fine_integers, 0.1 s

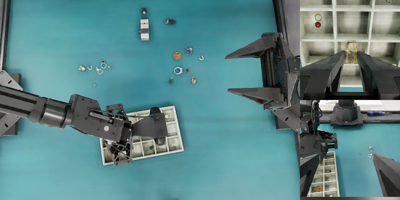R 4 -181 273, 1 100 -9, 100 -1 0, 64. L -106 72 43, 0 1 -100, -99 -16 0, 14. Camera -152 -8 794, 20 0 -98, -2 -100 0
427,-18055,27344,-12822,-12691,-11717,6380,-10573,7186,4348,-23829,20374,149,1413

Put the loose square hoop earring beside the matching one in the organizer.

427,-18050,27371,-12811,-12695,-11729,6380,-10701,7280,4065,-23760,20370,150,0
